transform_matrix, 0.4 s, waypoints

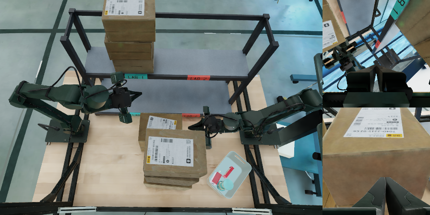R -34 -110 186, 6 94 -34, 100 -8 -4, 0. L 37 115 371, 45 -83 -35, 79 18 59, 0. Camera -331 45 1028, 43 -2 -90, 0 -100 3
right matrix: 0.062 0.996 0.058 -0.034 0.336 -0.076 0.939 -0.110 0.940 -0.038 -0.340 0.186; gripper: 0.000
left matrix: 0.424 0.788 0.446 0.037 0.535 0.179 -0.825 0.115 -0.730 0.589 -0.346 0.371; gripper: 0.000

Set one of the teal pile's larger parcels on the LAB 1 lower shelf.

right matrix: 0.062 0.996 0.059 -0.034 0.336 -0.076 0.939 -0.110 0.940 -0.038 -0.340 0.186
left matrix: 0.593 0.706 0.388 -0.024 0.578 -0.037 -0.815 0.138 -0.561 0.707 -0.430 0.236
